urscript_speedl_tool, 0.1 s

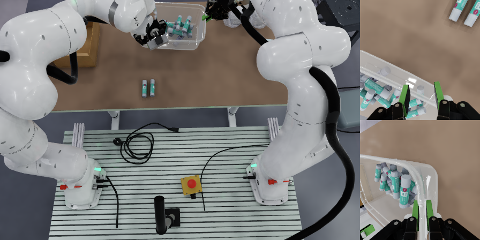R 121 909 830, -64 77 4, 77 64 -5, 15. L -114 878 672, 6 100 8, -87 9 -48, 44. Camera 1006, 0 94 34, 100 0 0

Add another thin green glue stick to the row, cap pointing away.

speedl(in_tool([0.000, 0.000, 0.000, 0.00, 0.00, 0.00]), a=5) # right
rq_move(255) # right
speedl(in_tool([-0.189, -0.244, 0.005, 0.15, -0.08, -0.91]), a=5) # left
rq_move(127) # left
